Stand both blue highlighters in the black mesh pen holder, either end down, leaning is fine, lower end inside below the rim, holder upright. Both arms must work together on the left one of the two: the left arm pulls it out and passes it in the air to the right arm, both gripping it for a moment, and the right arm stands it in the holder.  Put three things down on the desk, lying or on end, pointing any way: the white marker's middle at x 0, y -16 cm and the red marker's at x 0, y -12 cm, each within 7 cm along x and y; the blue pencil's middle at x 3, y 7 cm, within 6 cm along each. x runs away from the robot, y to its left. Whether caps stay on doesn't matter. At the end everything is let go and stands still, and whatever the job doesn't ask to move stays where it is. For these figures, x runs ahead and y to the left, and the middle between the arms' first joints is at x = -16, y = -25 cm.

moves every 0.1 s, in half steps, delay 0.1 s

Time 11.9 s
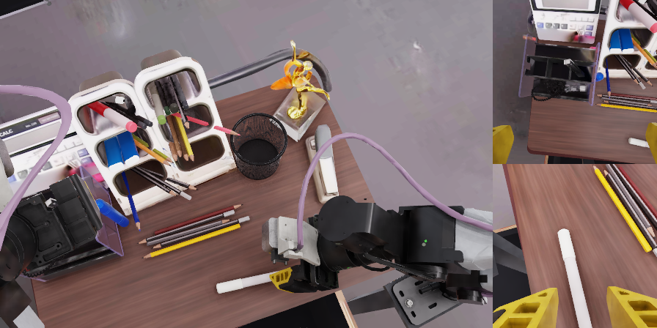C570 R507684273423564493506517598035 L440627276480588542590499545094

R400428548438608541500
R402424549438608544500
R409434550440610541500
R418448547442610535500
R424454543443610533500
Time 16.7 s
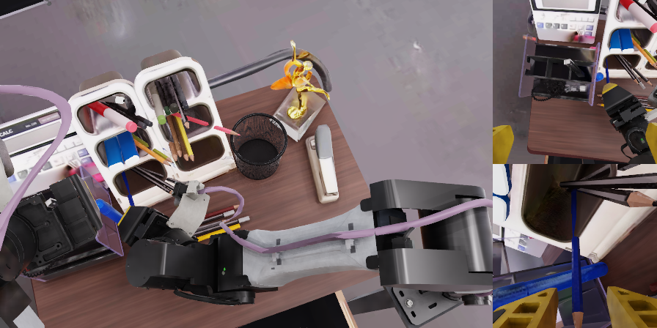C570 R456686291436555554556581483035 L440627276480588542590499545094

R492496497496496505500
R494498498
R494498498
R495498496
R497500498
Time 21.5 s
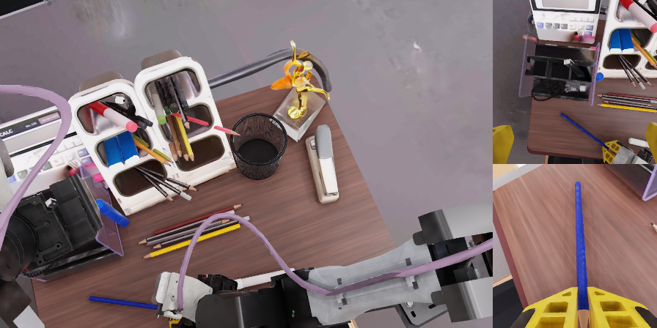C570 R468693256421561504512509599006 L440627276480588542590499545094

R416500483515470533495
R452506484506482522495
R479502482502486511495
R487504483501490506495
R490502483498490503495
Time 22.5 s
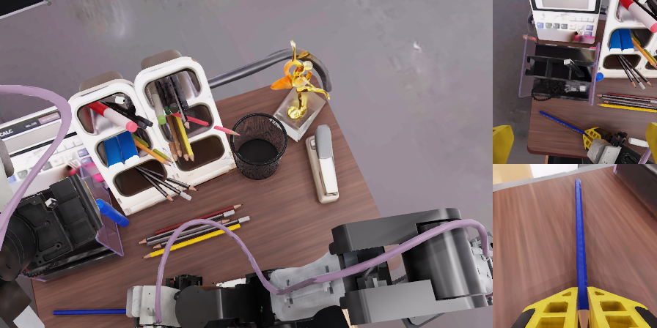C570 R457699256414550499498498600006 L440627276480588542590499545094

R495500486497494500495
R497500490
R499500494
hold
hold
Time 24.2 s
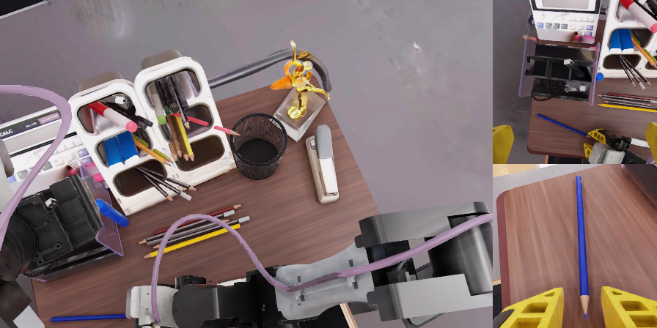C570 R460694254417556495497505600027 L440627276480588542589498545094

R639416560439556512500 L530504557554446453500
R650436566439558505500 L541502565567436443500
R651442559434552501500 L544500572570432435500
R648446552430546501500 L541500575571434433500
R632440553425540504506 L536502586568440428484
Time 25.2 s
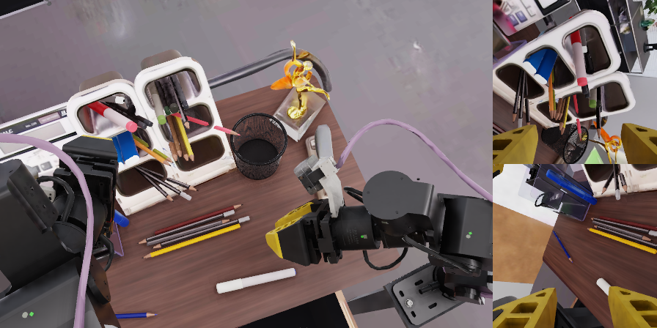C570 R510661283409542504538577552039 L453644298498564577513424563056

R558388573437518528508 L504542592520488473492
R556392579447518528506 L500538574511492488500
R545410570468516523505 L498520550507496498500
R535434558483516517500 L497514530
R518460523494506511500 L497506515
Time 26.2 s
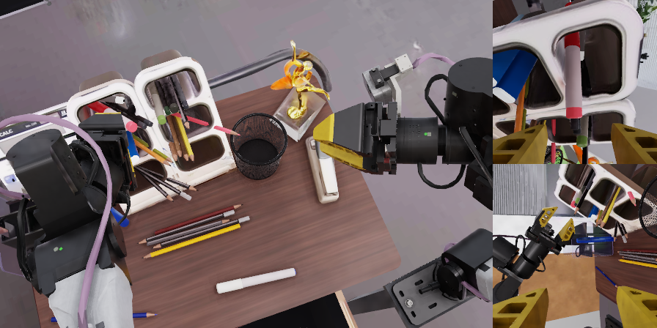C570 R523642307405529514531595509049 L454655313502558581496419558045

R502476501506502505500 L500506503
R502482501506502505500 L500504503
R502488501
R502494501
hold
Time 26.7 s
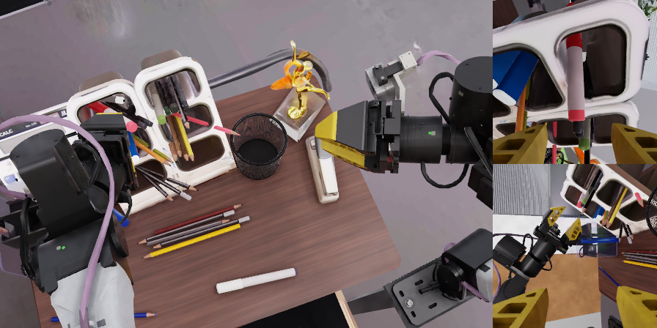C570 R523639307405527515529595511049 L454656313502558581496419558045

hold
hold
hold
R500504503
R500504503
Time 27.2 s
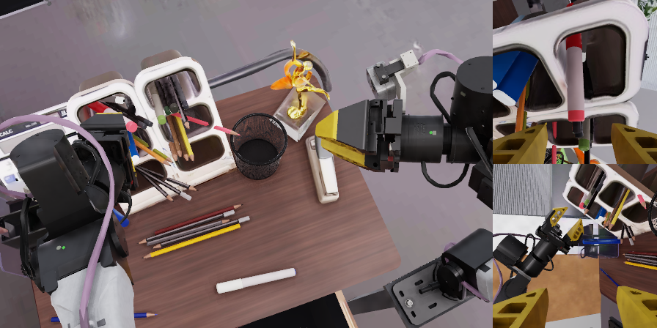C570 R523638307405526515528595512049 L454656313502558581496419558045

R502504501
R500506500
R500506500
R500506500
R500504500
R500504500
R500504500
R500504500
R500504500
R500504500 L498502509
R500504500 L498506516
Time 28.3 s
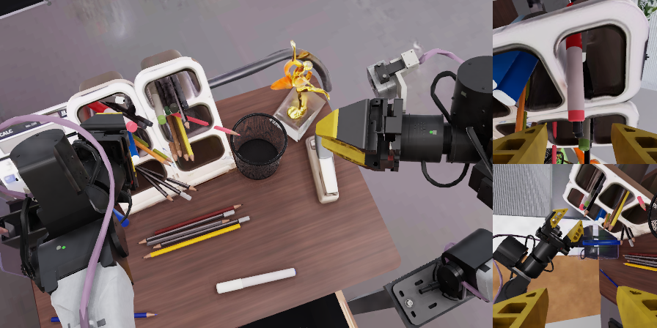C570 R523638307405526516528595512049 L454656313502558581496419558045

R501504498 L499510524
L499506532
L498502533508498503500
L497500535508498503500
L494498528508498503500
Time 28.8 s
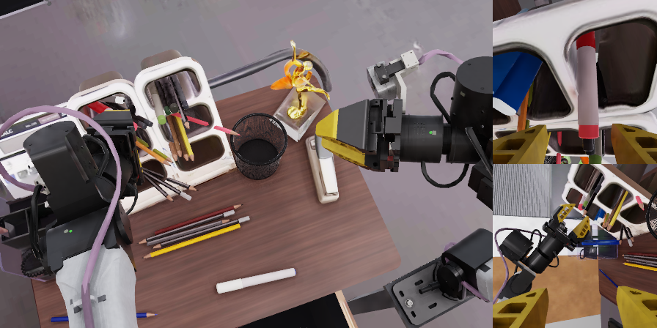C570 R523639307405527516529595512049 L455661317503560580496420560045

L497502520
L495496514
L496492509
L496494505
L496496502
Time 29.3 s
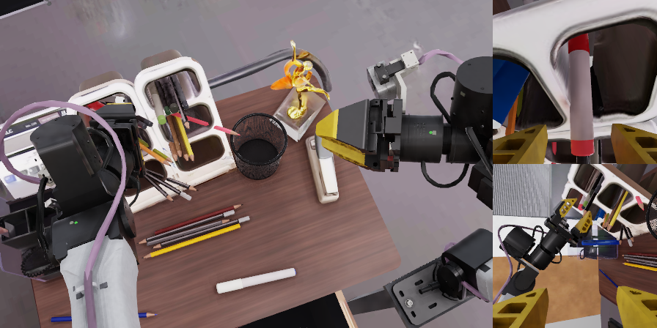C570 R523639307405527516529595512049 L455661320503558581496419559045

L496498502
L498498503
hold
hold
hold
L500500500498500499460
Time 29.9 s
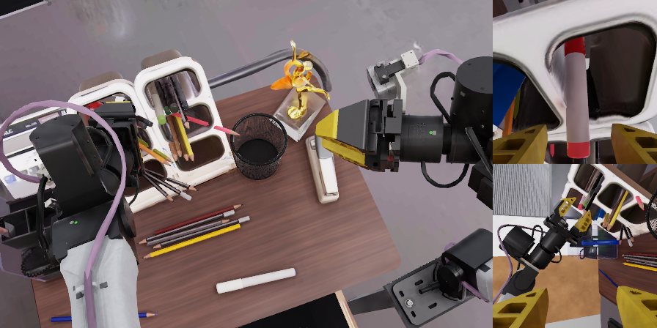C570 R523639307405527516529595512049 L455661320502558582496418558045

L500502500498500499460
L501500498498502499477
L501500498498500499487
L501500498498502499487
L500500500498500499487
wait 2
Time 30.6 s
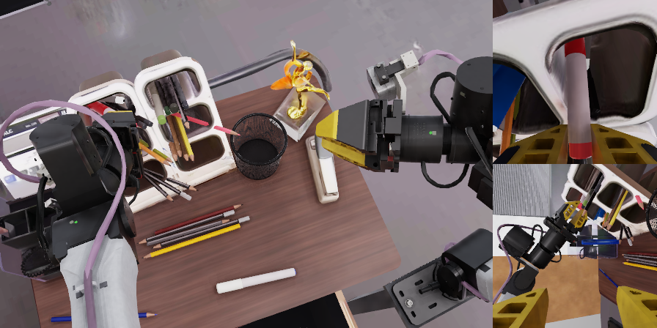C570 R523639307405527515529595512049 L455661320502558582496419558015

hold
hold
L506494489
L510488480498500499490
L521476468496498499490
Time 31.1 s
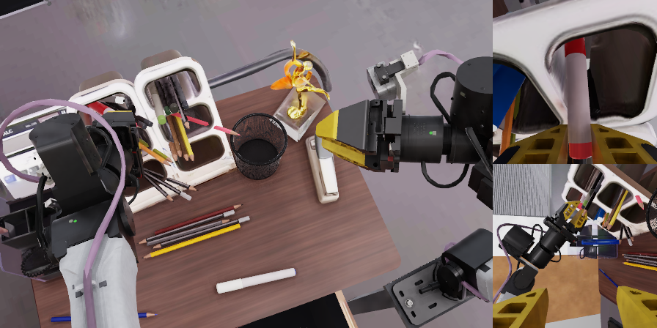C570 R523639307405527515529595512049 L455661320502558581496419558015

L531464458
L544454448496496499490
L547448443496494499490
L552446436497494500490
L551448434499494502490
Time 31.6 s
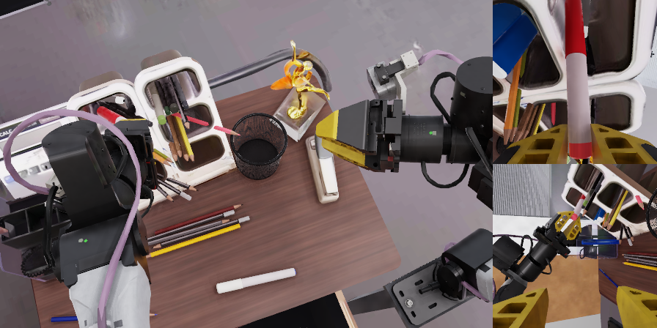C570 R523639307405527515529595512049 L462654313503560580496421561015

L560456422498500506490
L567468413496508509490
L577504385489534519490
L582540362483558527490
L566572357485580541490
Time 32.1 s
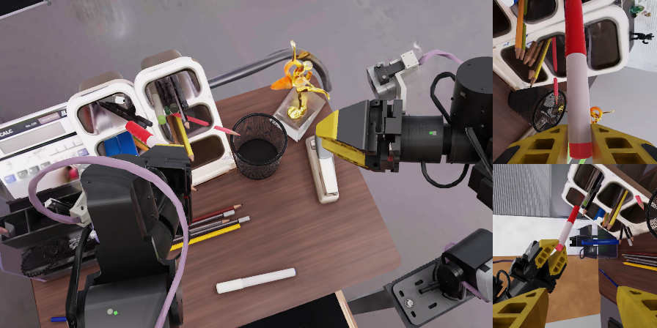C570 R523639307405527515529595512049 L477645298508560580506420560015

L554584366490596547490
L534584396498602553490
L518578419505604554490
L512568437511608556490
L506564448514608555490
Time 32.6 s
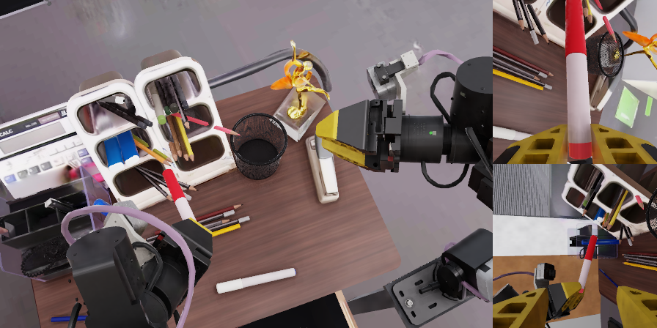C570 R523639307405527515529595512049 L481657278527569567556432548015

L502564454518608556490
L499562454522606554490
L496564458530606554490
L494566461534606555490
L491568466545604558490
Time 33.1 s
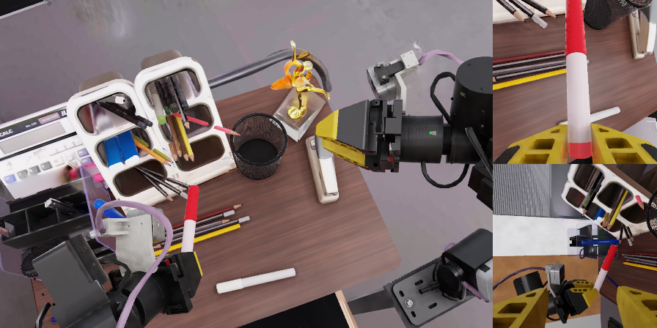C570 R523639307405527515529595512049 L478669271538577552590456500015

L485568474553604559490
L479576472556600559490
L473582473556596556490
L479586475543572539490
L488586479531548523490
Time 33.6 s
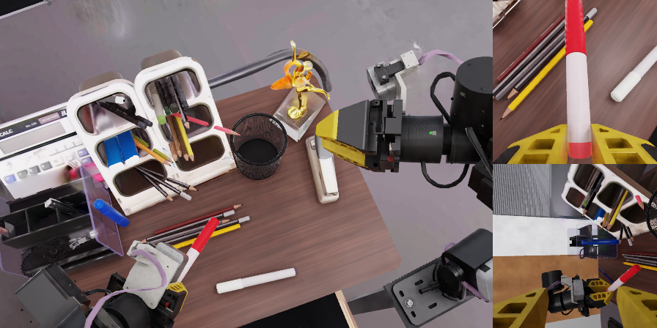C570 R523639307405527515529595512049 L472684265540578548583491445015

L504570488520530510490
L510554493515518503490
L517532497511510498490
L520520493508504493490
L522510494504502491490
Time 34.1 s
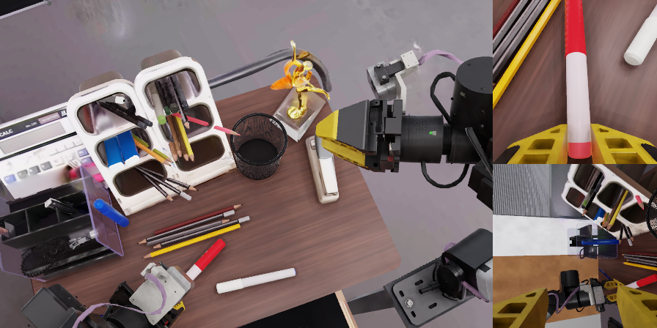C570 R523639307405527515529595512049 L470696263542577547573501432015

L522508491502500491490
L521506488502500491490
L521506488500500493490
L521506488500500493490
L521506488499500492490
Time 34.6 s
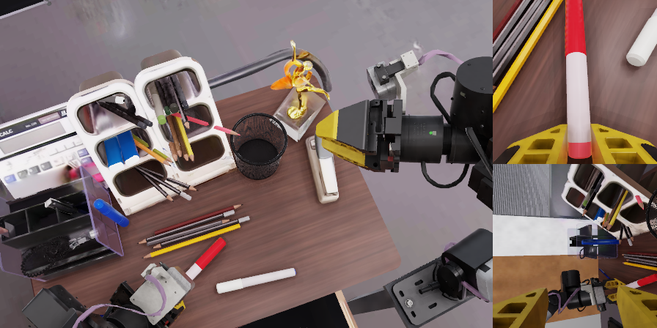C570 R523639307405527515529595512049 L470697263543576548573502431015

L518504489499500492490
L512500491
L509500492
L506500495
L505500496
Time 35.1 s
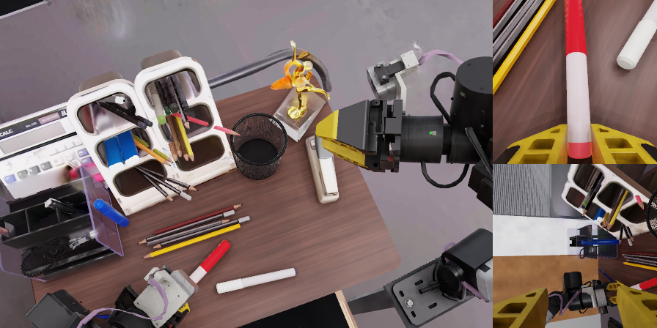C570 R523639307405527515529595512049 L472698262545575548573500431015

hold
hold
hold
hold
hold
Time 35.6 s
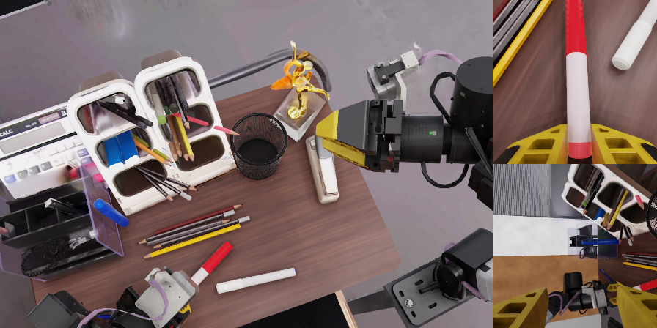C570 R523639307405527515529595512049 L473698261546575548573499431015

L495490504502500504507
L490482507
L492480507502500504518
L494482505502500501517
L499472502498500499515
L501460498498498496505
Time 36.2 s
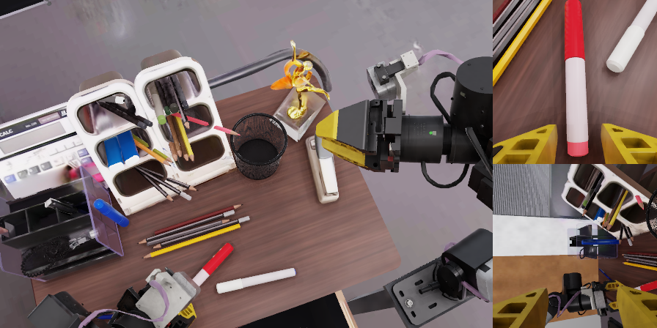C570 R523639307405527515529595512049 L474696261547575547573498431032

L495436506495488496500
L492420511492478497500
L474422525497452510500
L461432533502428524500
L453430540513412537500
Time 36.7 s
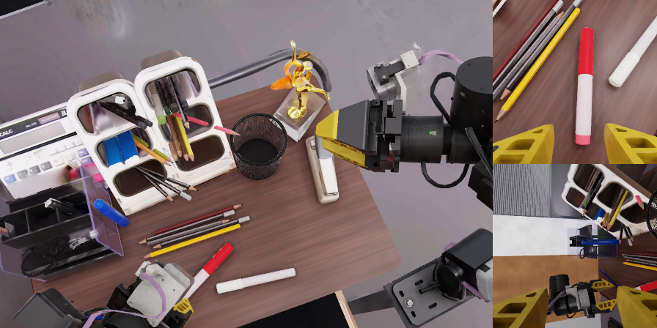C570 R523639307405527515529595512049 L472685263538576553580501441035

L443426547524404542500
L434412556531412545500
L424394566538420553500
L420390582534434565500
L419376597532446578500
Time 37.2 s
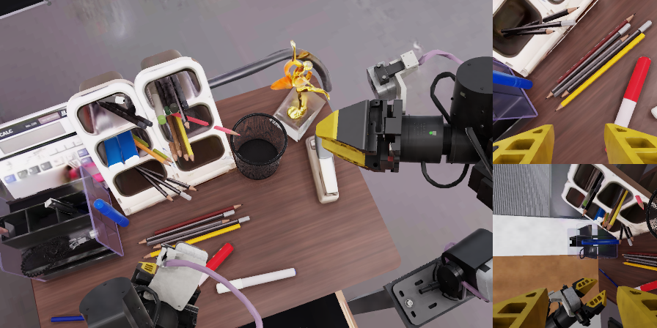C570 R523639307405527515529595512049 L470673269495574567590533471035

L419366624526464593500
L423364642518480603500
L424386647517488592500
L428402645519492576500
L440450615520496544500
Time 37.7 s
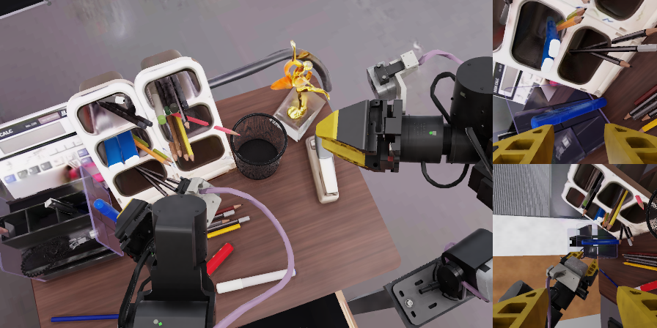C570 R523639307405527515529595512049 L463666290456565562563571469035

L455482591520498520500
L462492559520496507500
L472496541516496505500
L483484530518496503500
L488476526518496503500
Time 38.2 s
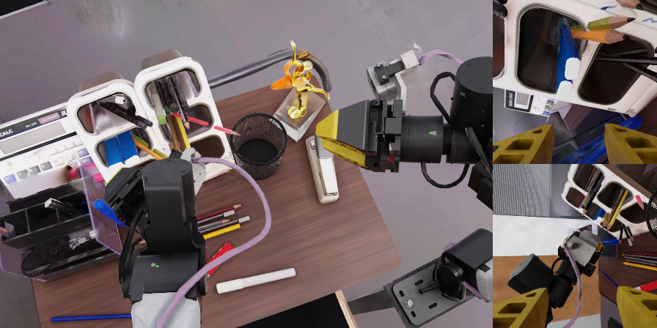C570 R523639307405527515529595512049 L456670300449562560555577466035

L491470526520496503500
L492470524518496503500
L491470523518496503500
L492472521518496503500
L492474521516496502500
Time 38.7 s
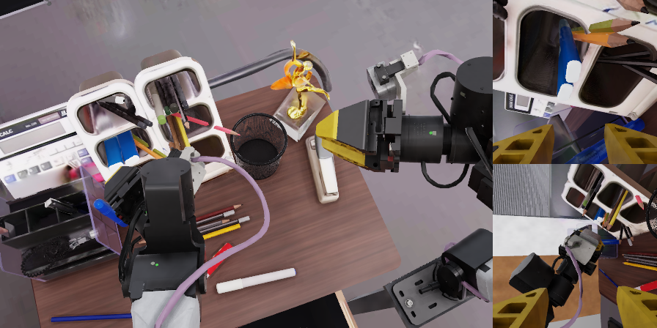C570 R523639307405527515529595512049 L455670301449561561554577468035

L493478517513496502500
L494484511509496502500
L495486506506496502500
L498490503
L499492502
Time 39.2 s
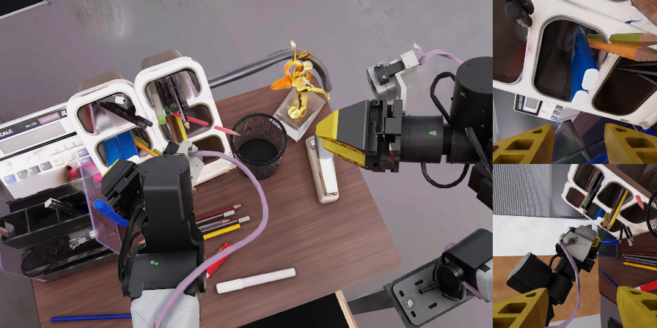C570 R523639307405527515529595512049 L455668303448557563554580472035

L500494503
L500496503
L500496503
L502496501
hold
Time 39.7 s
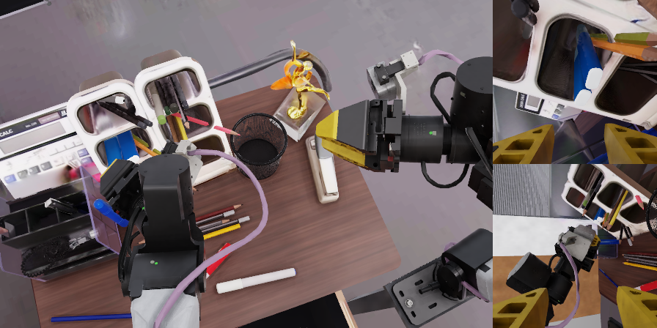C570 R523639307405527515529595512049 L454667303447557563554580474035

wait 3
L498504509500502500500
L493508517503504500500
L487518525
L481522526500504500500
L483524527
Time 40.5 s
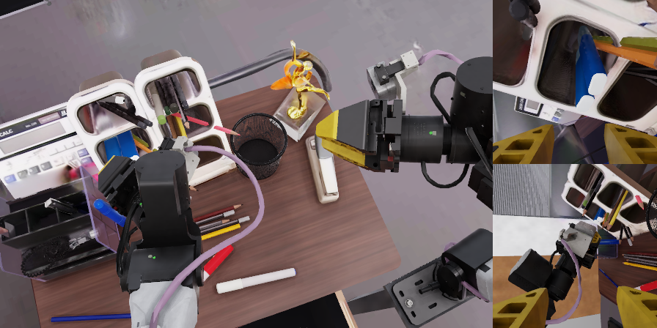C570 R523639307405527515529595512049 L453668305447557563555580474035

L484522525
L487516525503506500500
L485512524504504501500
L489512519
L492512514502504501500
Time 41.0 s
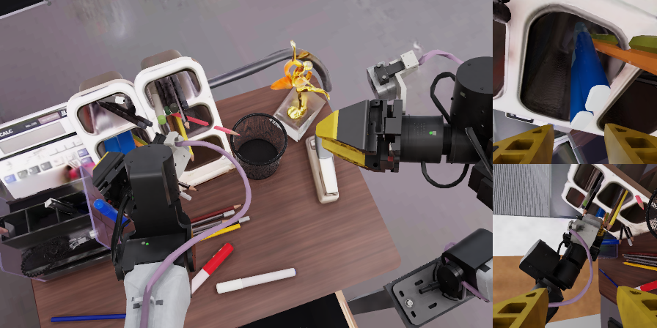C570 R523639307405527515529595512049 L449673308447557562555579474035

L496508509
L499506504
L500504503
L499506502
L499506502
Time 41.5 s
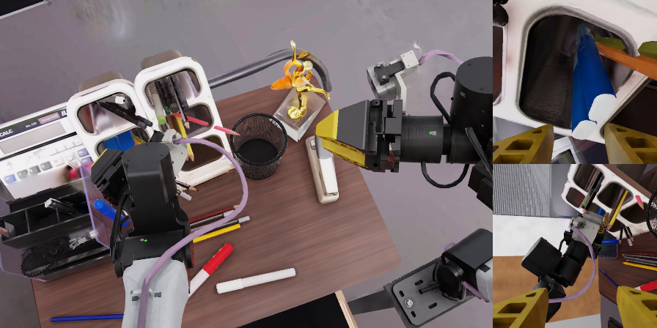C570 R523639307405527515529595512049 L448674309446557563554580475035

L500506500
L500506500
L501508498
L501508498
L501508496
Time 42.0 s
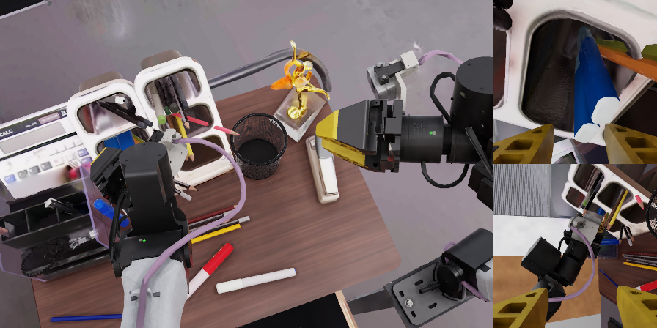C570 R523639307405527515529595512049 L448674310447556564554580474035

L501506496
L501506496
L501506496
L501506496
L500504497
hold
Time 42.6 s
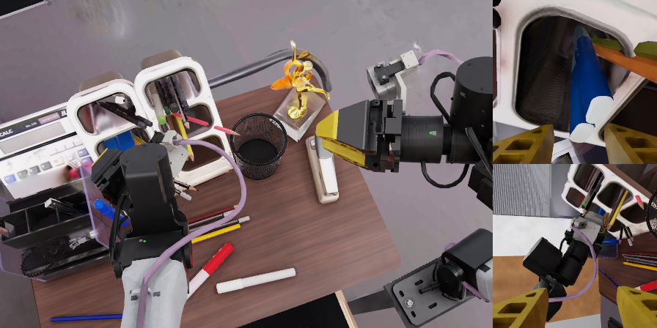C570 R523639307405527515529595512049 L448674309448557563554580473035

hold
hold
L500500500500500500485
L499500502500500500485
L499500502500500500491
L499502502
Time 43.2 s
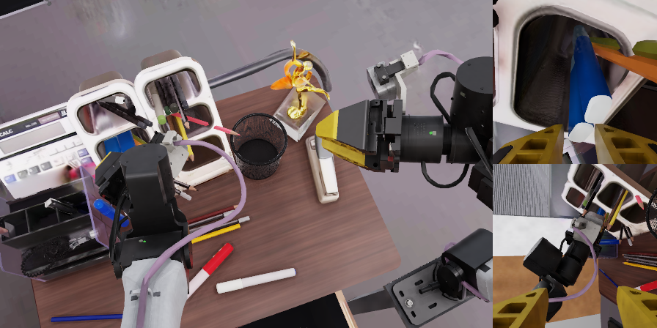C570 R523639307405527515529595512049 L448675309448557563554580473021

L498504503
L498504506
L498504506
L498502506
L499498504500500500480
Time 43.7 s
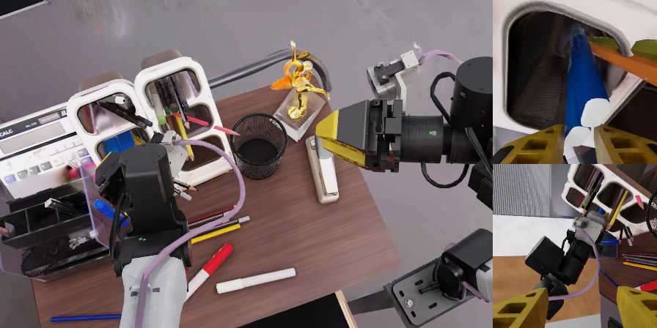C570 R523639307405527515529595512049 L448676310447557563554580473021

L499496504502500501480
L503504500498502499490
L503504500498502499491
L503502500498502499492
L503502500498502499492
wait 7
L508496489497498498492
L513490479497496498492
L518478461495494496492
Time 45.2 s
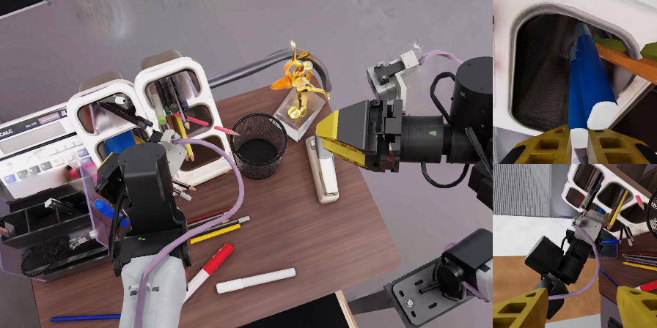C570 R523639307405527515529595512049 L448675310447557563554580474009

L518468446494492498492
L523456432493492500492
L524450423494490501492
L526446415499488504492
L525444409502488507492
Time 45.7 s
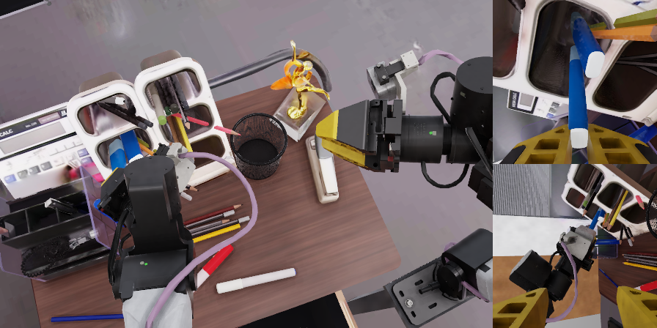C570 R523639307405527515529595512049 L453668300449560562556577471009

L527446406507490508492
L528454404504492508492
L554456420509522504492
L578456438512550501492
L592444466529580501492
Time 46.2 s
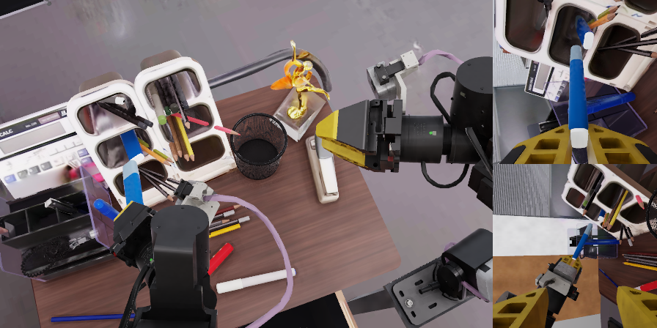C570 R523639307405527515529595512049 L463656285454555570553580472009

L602436493539602501492
R481490489487486508500 L594444504540602502492
R462480477474474515500 L584446510539598504492
R440480473453460520500 L584448510541596505492
R426482473436452520500 L582448506541596505492
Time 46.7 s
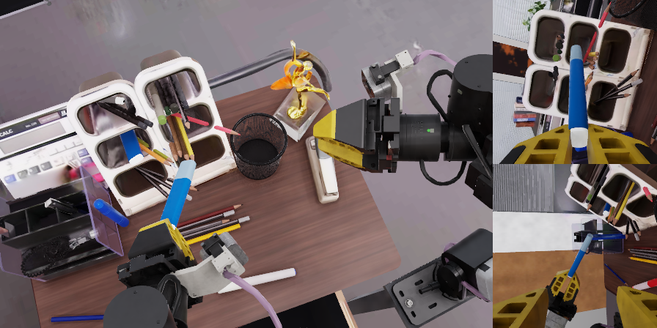C570 R521639306403524508525597506049 L475648280497541591541584464009

R423488476433450517500 L572448503542592506492
R428484477435452517500 L562448503540586507492
R449488485452468512500 L537470507528562503492
R465494494466480505500 L518486509516538502492
R481488499484488505500 L508486506514520505492
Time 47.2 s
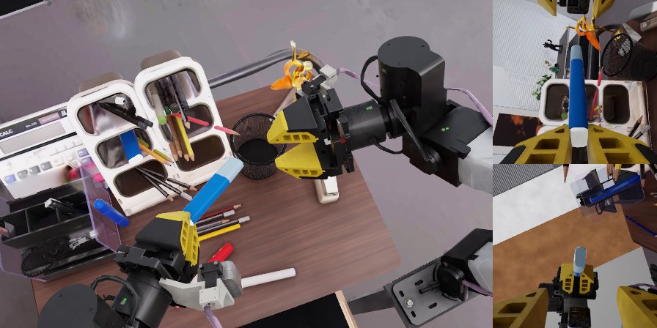C570 R508646304404518476525591468049 L482644281538526589528588462009

R487484498494492505500 L505484504512510507492
R491480496498494506500 L503484502512504507492
R492482494499494504500 L500486503508502506492
R494484495500494503500 L498488503508500506492
R494486495 L498490503506500505492
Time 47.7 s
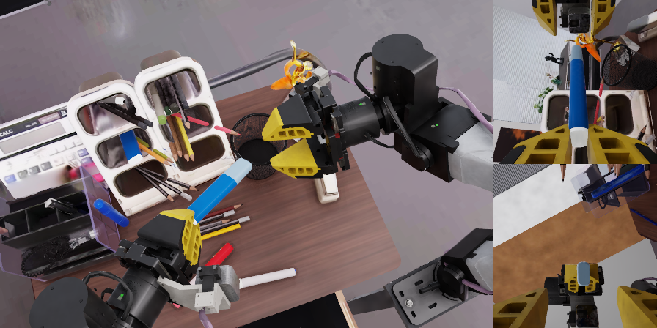C570 R506646305405515474524590463049 L483643282543524587525589463009

R494488498 L496492502505498504492
R497496498 L497494500
hold
hold
hold
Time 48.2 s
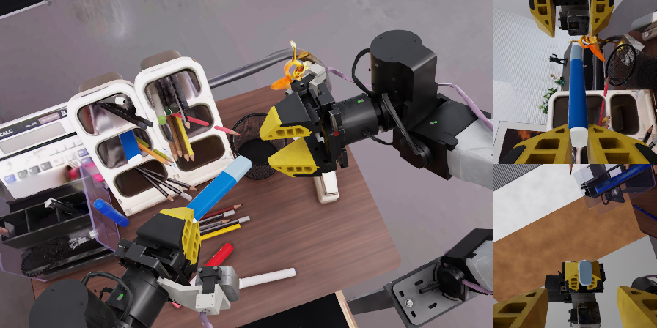C570 R505644304405514472524590465049 L483642282543522587523591465009

hold
hold
hold
hold
R490510500501506498500
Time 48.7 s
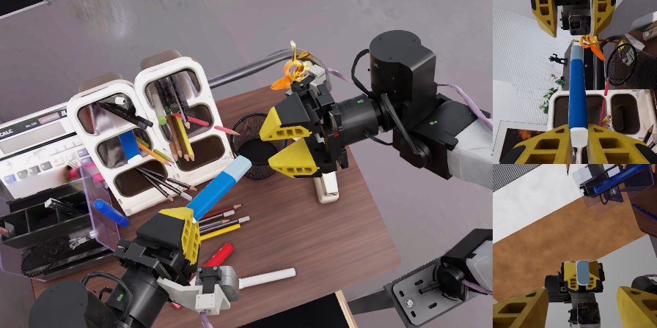C570 R506645304405514471525590464049 L483642282543522588523591466009

R480520500498512496500
R471520496500512497500
R468520496500512497500
R468508496500508500500
R467494498502506504500
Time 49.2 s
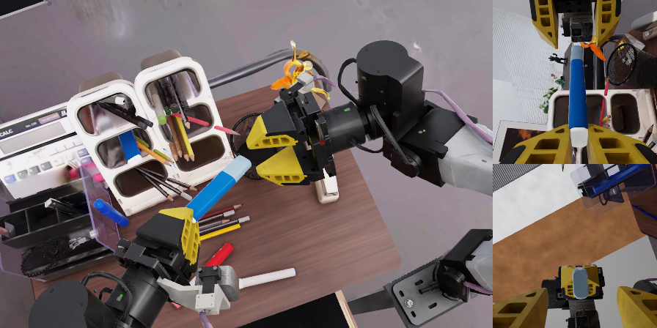C570 R501646301405516472526590464049 L483642282543522588523591466009

R472494497502504504500
R480496497502502504500
R488494503
R492492507
R496492509503506502500
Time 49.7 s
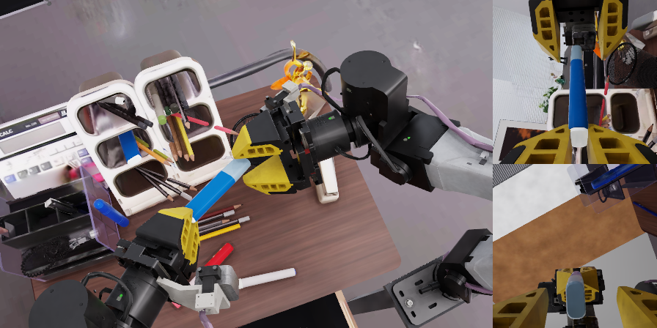C570 R497647299406515470526589464049 L483642282542522588524591466009

R496492509503506502500
R496492509503504502500
R497494508
R497494508
R498498506
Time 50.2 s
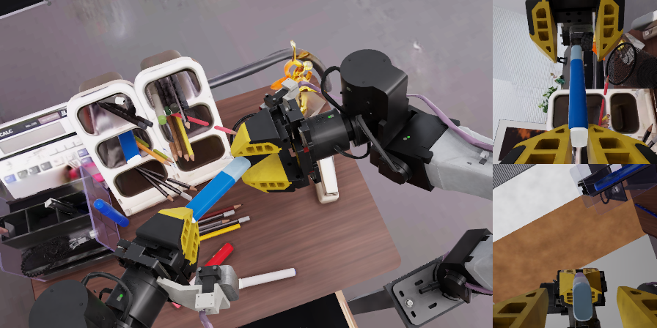C570 R496646299406515471525590464049 L483642282542522588524591465009

R499498504
hold
R500500503500502500460
R500500500500500500460
R500500500500500500469
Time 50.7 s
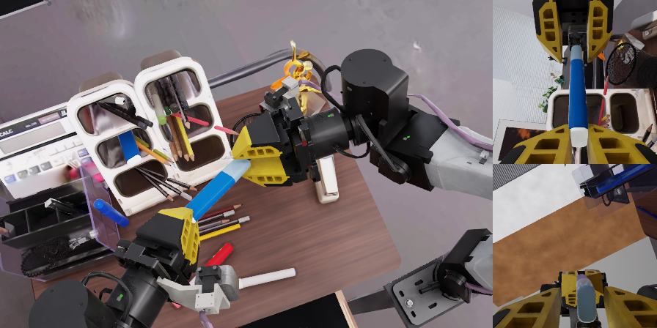C570 R496646300405515472525590465021 L483642282542522588524591466009

R502498501500500500488
R502498501500500500490
R500498500500500500491
R501498498500500500491
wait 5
L502494497502502501514
L505488494
